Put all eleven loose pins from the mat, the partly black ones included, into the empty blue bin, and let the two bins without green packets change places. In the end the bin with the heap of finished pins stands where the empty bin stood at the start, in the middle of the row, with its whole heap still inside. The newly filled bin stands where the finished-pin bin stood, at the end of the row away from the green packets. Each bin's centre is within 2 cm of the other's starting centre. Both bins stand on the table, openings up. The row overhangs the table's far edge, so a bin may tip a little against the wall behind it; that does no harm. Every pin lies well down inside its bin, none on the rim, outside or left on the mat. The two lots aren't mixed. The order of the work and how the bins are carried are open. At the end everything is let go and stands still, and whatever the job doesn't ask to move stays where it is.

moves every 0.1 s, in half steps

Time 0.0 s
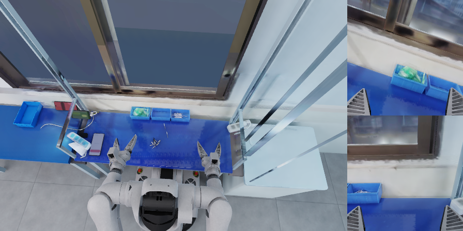C562 R558804364504539592600502495119e530757205 L430802373505537593595469508118e436760209

L503500505498508505500
L507500510496514509500
L519494524494526514500e407550534
L523494533493538522500e376570561
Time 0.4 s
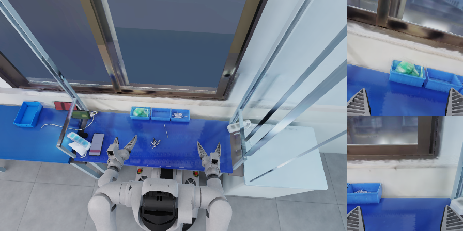C562 R558804364504539592600502495119e530757205 L431804375513543589597477497118e425766215

L528492537494546528500
L532488540493546526500
L530488541493546526500
L525488541492546529500
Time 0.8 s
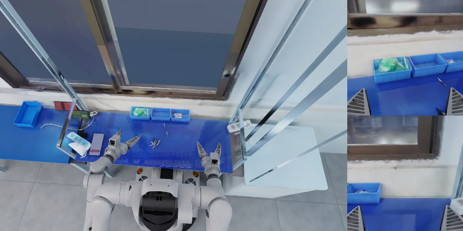C562 R558804364504539592600502495119e530757205 L437804381532553579594493466118e399777237

L521492541492544529500
L518490540492544529500e358442644
L515492539490544530500e368406638
L506496542492544533500
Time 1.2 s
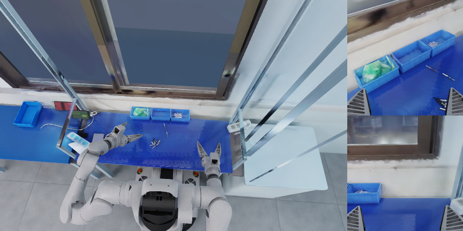C562 R558804364504539592600502495119e530757205 L442804387543566562579506439118e374766265

L510496538491544531500
L513494538493544530500
L510490542493544530500e462338620
L508486543493544530500e485326617
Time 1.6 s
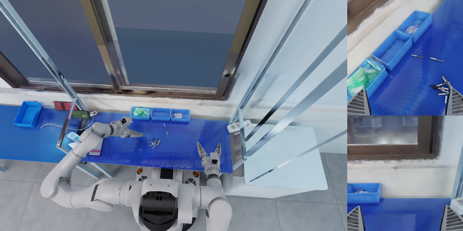C562 R558804364504539592600502495119e530757205 L448807391547579540552512416118e363741290

L500482549495542530500
L499466559499540530500
L502456566497546530500e531484637
L515452573497554533500e546494656
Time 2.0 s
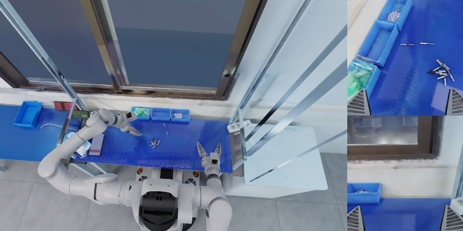C562 R558804364504539592600502495119e530757205 L447810395541588524530512405118e365727309

L525450571497558533500e556482660
L526450570498558535500e566434653
L519450560501544529500e556422615
L507450555505530522500e543422577
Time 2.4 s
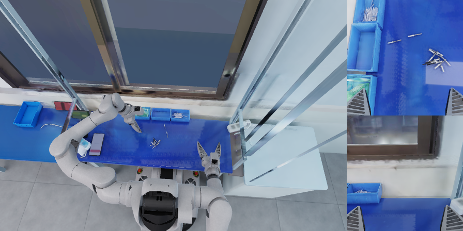C562 R558804364504539592600502495119e530757205 L451809400531595507500508400118e373723329

L506450546507514510500e523450536
L505466527507504501500
L499490507
hold
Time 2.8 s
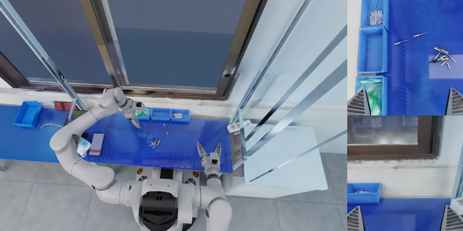C562 R558804364504539592600502495119e530757205 L451805404529595509496510401118e375717333

hold
hold
hold
L518516513501500502460
L534532523499498503460
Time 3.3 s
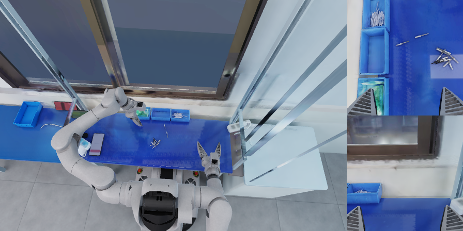C562 R558804364504539592600502495119e530757205 L454806406528595509495511401087e378718336

L554558535496498506460
L567574544497498508460e575510577
L580578547496498506463e588506576
L582564555499498507487
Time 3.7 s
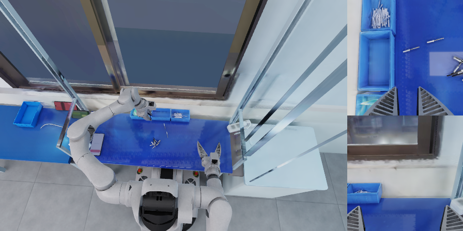C562 R558804364504539592600502495119e530757205 L466821415523597508497509400028e392721349

L580568551499498507500
L578574548499500507500
L559562533498500505500e593508538
L546544519497500504500e575496525
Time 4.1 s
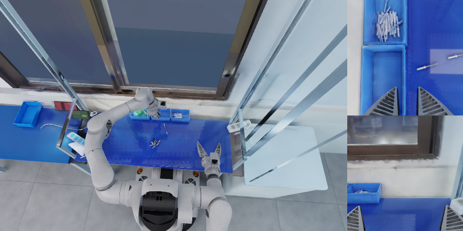C562 R558804364504539592600502495119e530757205 L479834423519598507498507400028e410725358

L524512517
L510500506
hold
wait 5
L500526500
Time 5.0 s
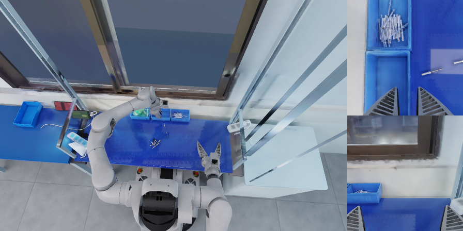C562 R558804364504539592600502495119e530757205 L481835425518598507498508400028e415725360

L500550500
L497558495
L497552495
L496530497501502502488
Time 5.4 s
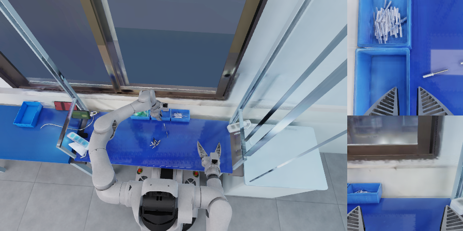C562 R558804364504539592600502495119e530757205 L481844425519598507498507400025e416728360

L497514499501502502488e508494503
L499504503500500500479e506490504
L502494508500500500485
L500496504
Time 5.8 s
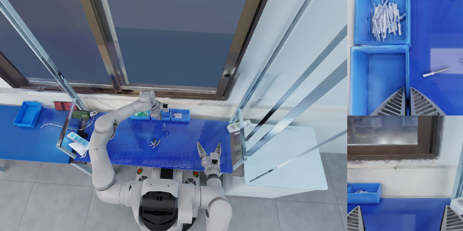C562 R558804364504539592600502495119e530757205 L481846425518598506497507400004e417728360

hold
hold
L498494501
L499488498
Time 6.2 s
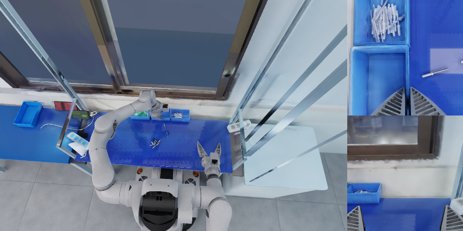C562 R558804364504539592600502495119e530757205 L481845425518598506497507400004e417727360

L498480492
L497474490
L499482494
L501492497
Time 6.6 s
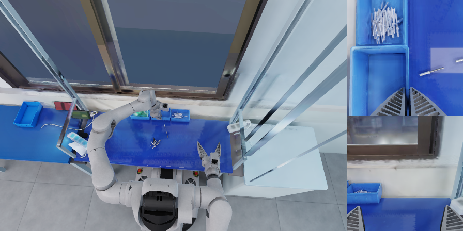C562 R558804364504539592600502495119e530757205 L481842424518598507496508400004e415726360

L500498496
hold
hold
hold
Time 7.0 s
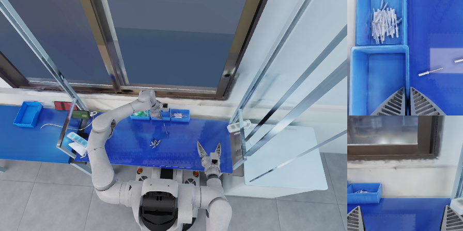C562 R558804364504539592600502495119e530757205 L481842423518598506497507400004e414726359

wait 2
L500498478
L498494456
L496492435
L494492422
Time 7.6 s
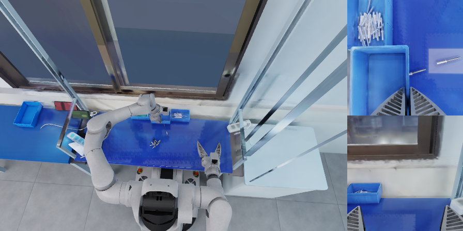C562 R558804364504539592600502495119e530757205 L481839413518598506497507400004e408725357

L491494415
L491494415
L476496418
L464496420
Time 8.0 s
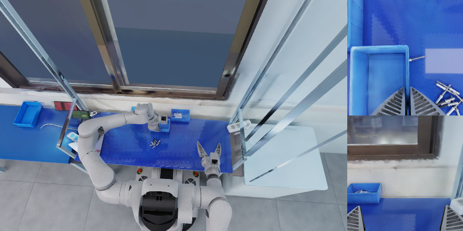C562 R558804364504539592600502495119e530757205 L478837396518598506496507400004e397726352

L433500431
L409504441
L396506450
L394508450
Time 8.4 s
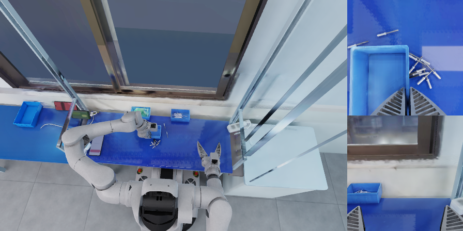C562 R558804364504539592600502495119e530757205 L461837384518598506497507400004e382724340

L393506453
L392506451
L401506456
L410506460
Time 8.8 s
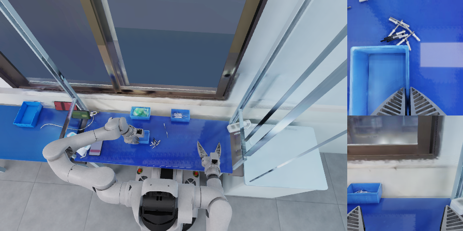C562 R558804364504539592600502495119e530757205 L442838375518598506497507400004e369720323

L436518472
L458530479
L478532488
L489530496
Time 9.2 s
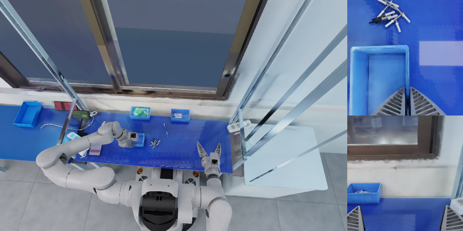C562 R558804364504539592600502495119e530757205 L435843371518598506497507400004e366719316

L496520500
L498512501
L498506501502500499517
L498506501502500499517
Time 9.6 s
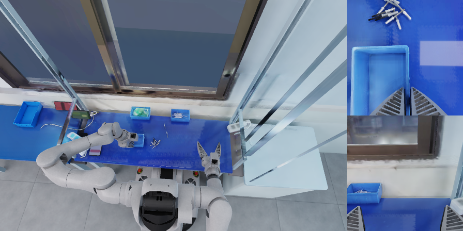C562 R558804364504539592600502495119e530757205 L434844372518598507498507400012e366720316

L499504498500500500513
L501504497
hold
hold
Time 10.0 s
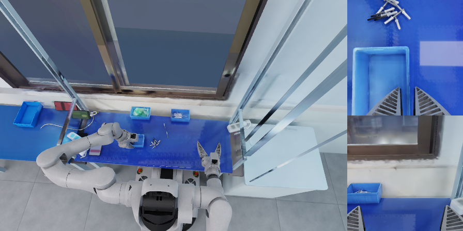C562 R558804364504539592600502495119e530757205 L434844371519598507497507400018e366720315

hold
L498472501
L498444501
L524436530504516503500
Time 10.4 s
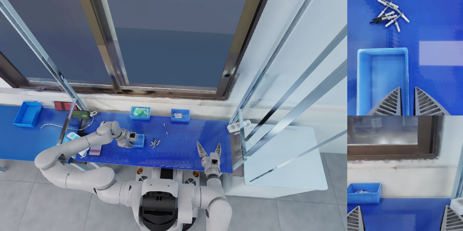C562 R558804364504539592600502495119e530757205 L435839371518598506495507400018e366718316

L549444549503532505500
L575468572504550507500
L590490584505558506500
L598500583504562507500e578520610
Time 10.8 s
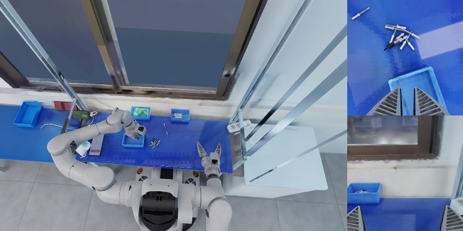C562 R558804364504539592600502495119e530757205 L448834385514599502462507408018e376720333

L597500581504562507500
L600502582504562507500
L595502582505562509500
L596500584505562509500e635476584
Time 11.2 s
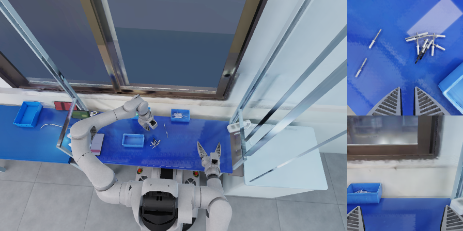C562 R558804364504539592600502495119e530757205 L465836401508600499426505433018e397722351

L597500581505562509500e652470573
L600488586505558506500
L596490579504556507500
L568498555503542505500
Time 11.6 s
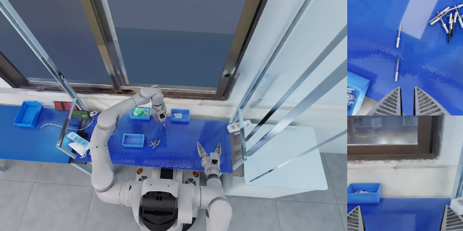C562 R558804364504539592600502495119e530757205 L481836417502600499406502466018e425719362

L550500533502530504500e623492503
L527502513501514502500e571490498
L520484512
L509490504
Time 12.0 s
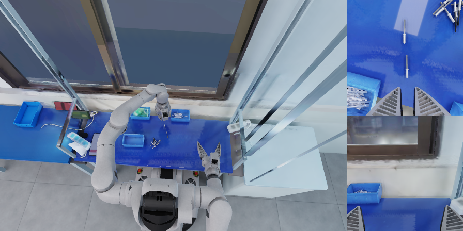C562 R558804364504539592600502495119e530757205 L485837420500600499403500476018e439718362

L505494502
L504496500
L504496500
L504496500
